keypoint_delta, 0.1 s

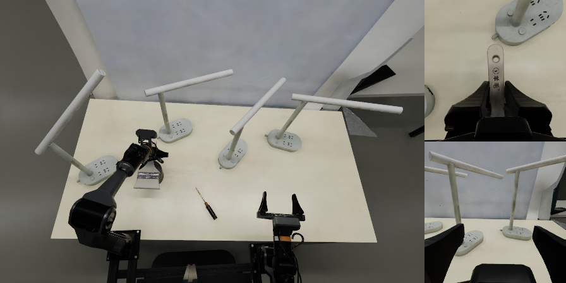R 306 814 172, 6 1 100, 100 -1 -6, 99. L -193 957 387, 2 91 42, 100 0 -5, 23. Camera 1066, 7 90 42, 100 -8 0

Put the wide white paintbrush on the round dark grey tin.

L500495501477498504523498502
